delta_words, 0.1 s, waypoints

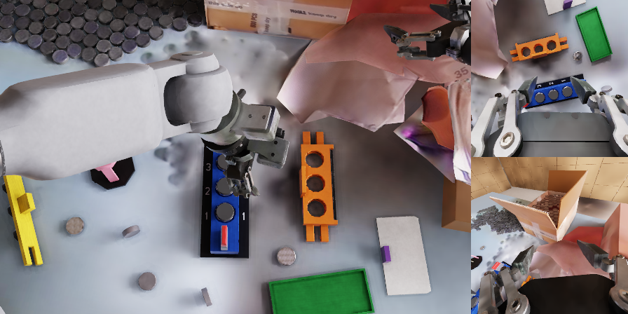R 284 693 496, -37 56 74, 89 -1 45, 88. L 46 845 274, 34 94 -7, -25 2 -97, 68. Camera 1002, 0 94 34, 100 0 0

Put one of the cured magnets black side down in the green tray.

L left 64 down 21 near 29 tipaway 2 cw 10 tipleft 7 open 1
